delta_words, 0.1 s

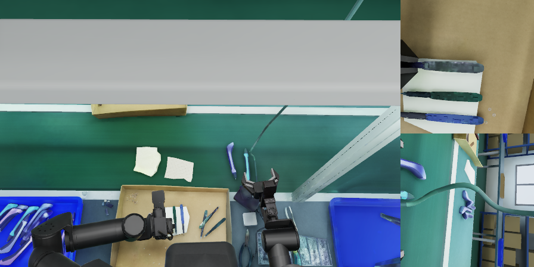R 231 1231 394, -13 27 95, 99 -2 14, 107. L -148 1309 160, 0 100 0, 99 0 14, 7. Camera 1356, 0 91 41, 100 0 0

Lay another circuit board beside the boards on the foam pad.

L right 8 down 8 away 2 tipaway 0 close 7
